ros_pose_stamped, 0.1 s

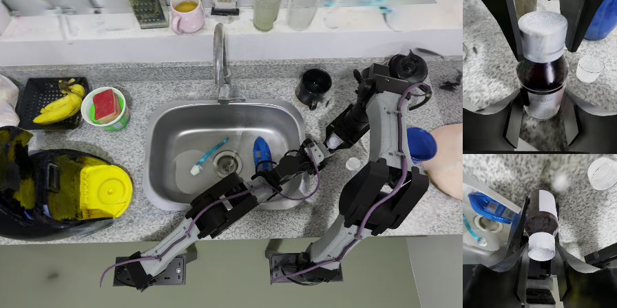R 354 -327 276, 0 -3 -100, -77 -64 2, 32. L 352 -327 197, 48 -88 1, -88 -48 1, 47. Camera 78 -20 1001, 32 0 -95, -2 -100 -1
right_pose: {position: {x: 0.3537, y: -0.3274, z: 0.2761}, orientation: {x: 0.906, y: -0.422, z: 0.007, w: 0.012}}
right_gripper: {position: 0.0320}
left_pose: {position: {x: 0.3525, y: -0.3266, z: 0.1975}, orientation: {x: 0.605, y: -0.357, z: 0.611, w: 0.365}}
left_gripper: {position: 0.0471}

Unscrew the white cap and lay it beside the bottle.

right_pose: {position: {x: 0.3504, y: -0.3285, z: 0.2778}, orientation: {x: 0.991, y: -0.131, z: 0.005, w: 0.012}}
right_gripper: {position: 0.0000}
left_pose: {position: {x: 0.3503, y: -0.3271, z: 0.1998}, orientation: {x: 0.601, y: -0.361, z: 0.610, w: 0.370}}
left_gripper: {position: 0.0023}
